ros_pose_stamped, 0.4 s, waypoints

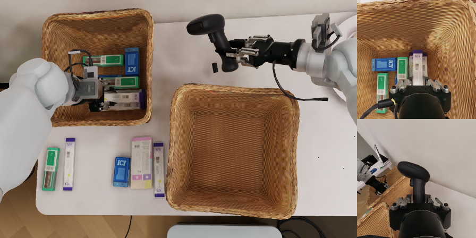R 721 10 181, 29 87 -40, 71 -48 -52, 35. L 627 320 60, 12 -19 -97, -99 -1 -12, 29. Camera 433 45 905, 15 10 -98, 0 -99 -10
right_pose: {position: {x: 0.7206, y: 0.0096, z: 0.1806}, orientation: {x: -0.795, y: -0.265, z: -0.329, w: 0.435}}
right_gripper: {position: 0.0353}
left_pose: {position: {x: 0.6273, y: 0.3201, z: 0.0599}, orientation: {x: 0.701, y: -0.704, z: 0.110, w: 0.025}}
left_gripper: {position: 0.0287}

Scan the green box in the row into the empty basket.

right_pose: {position: {x: 0.7207, y: 0.0096, z: 0.1808}, orientation: {x: -0.794, y: -0.266, z: -0.329, w: 0.436}}
right_gripper: {position: 0.0000}
left_pose: {position: {x: 0.6277, y: 0.3219, z: 0.0434}, orientation: {x: 0.702, y: -0.703, z: 0.110, w: 0.024}}
left_gripper: {position: 0.0419}
